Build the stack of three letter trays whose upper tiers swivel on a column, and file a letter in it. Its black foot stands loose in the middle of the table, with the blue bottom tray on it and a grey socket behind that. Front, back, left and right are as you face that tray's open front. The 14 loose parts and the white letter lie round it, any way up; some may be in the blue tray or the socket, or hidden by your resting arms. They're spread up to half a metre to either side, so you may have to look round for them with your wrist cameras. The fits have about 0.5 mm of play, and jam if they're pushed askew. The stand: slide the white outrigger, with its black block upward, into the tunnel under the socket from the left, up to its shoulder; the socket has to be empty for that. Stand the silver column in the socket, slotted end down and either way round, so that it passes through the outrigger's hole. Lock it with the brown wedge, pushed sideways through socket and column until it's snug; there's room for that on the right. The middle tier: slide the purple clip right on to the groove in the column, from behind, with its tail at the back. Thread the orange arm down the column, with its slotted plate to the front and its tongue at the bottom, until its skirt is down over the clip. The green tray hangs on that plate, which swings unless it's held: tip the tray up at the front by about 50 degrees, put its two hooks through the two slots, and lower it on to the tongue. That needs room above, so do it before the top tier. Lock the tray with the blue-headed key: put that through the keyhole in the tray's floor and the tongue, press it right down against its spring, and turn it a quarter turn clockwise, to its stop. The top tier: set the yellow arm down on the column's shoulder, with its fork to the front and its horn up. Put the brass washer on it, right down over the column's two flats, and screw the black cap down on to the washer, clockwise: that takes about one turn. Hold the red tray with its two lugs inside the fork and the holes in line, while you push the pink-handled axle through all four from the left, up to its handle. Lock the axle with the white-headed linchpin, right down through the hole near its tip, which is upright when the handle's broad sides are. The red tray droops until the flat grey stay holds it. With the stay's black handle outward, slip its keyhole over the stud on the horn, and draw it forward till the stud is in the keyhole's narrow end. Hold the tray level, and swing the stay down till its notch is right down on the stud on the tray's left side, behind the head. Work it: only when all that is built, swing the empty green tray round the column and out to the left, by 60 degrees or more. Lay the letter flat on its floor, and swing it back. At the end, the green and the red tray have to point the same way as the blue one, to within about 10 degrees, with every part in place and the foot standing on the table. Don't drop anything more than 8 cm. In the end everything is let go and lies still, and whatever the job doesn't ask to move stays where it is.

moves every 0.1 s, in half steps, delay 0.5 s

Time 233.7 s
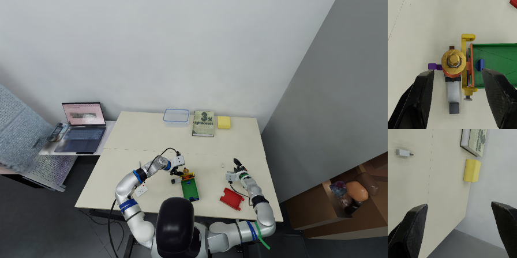C552 R558721356481547586487412545060e568680274 L482714343560579515522502403045e425671303

R504502494511470465500 L497492490497500488500
R506502496509470465500 L497492490499498490500
R506500496509470465500 L497492490499498490500
R506502496509470465500 L495492490499498490500
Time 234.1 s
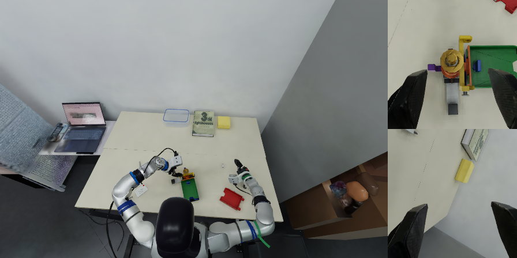C552 R561722356479544588463414534060e568681275 L481712342564575515522501402059e423671301

R506504494509470465500e500508504 L495492490499498490500
R506504494509472465500 L495492490499498490500
R506498496511472465500 L495492492499496490500
R506494498513470465500 L495492492499496490500
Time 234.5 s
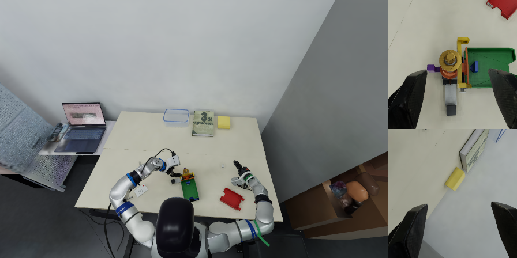C552 R562722356471543586441422520060e568681276 L480710341568572516523501403059e420671299

R508496499513470465500 L495492492499496490500
R508500497511470465500 L493494491499496490500
R508502497511472465500 L493494491499496490500
R508502497511470463500 L493494491501496490500
